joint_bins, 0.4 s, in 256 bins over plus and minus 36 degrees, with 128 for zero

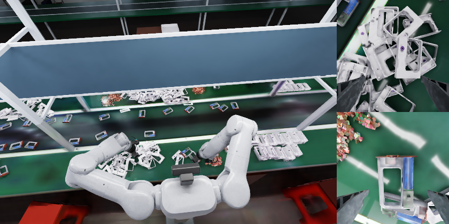R joints 27 -68 -81 -120 -56 4 13, 324 -161 63, 23 19 -95, -62 78 1, 82. L joints -41 -29 74 -103 -64 26 -31, 376 301 134, 13 -23 -96, -87 -50 0, 82. Camera -124 74 1224, 62 -4 -78, -9 -100 -2

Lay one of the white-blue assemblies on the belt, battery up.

115 123 132 138 128 129 130 255 128 128 128 128 128 128 128 255
